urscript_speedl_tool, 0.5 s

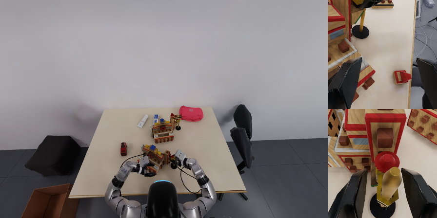R 67 891 382, -75 50 43, 50 0 87, 38. L -59 866 297, 87 48 8, 24 -29 -93, 63. Camera 1004, 0 72 70, 100 -1 0

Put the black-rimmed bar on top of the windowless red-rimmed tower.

speedl(in_tool([0.000, 0.000, -0.065, 0.00, 0.00, 0.00]), a=5) # right
rq_move(133) # right
speedl(in_tool([0.000, 0.000, 0.000, 0.00, 0.00, 0.00]), a=5) # left
rq_move(55) # left
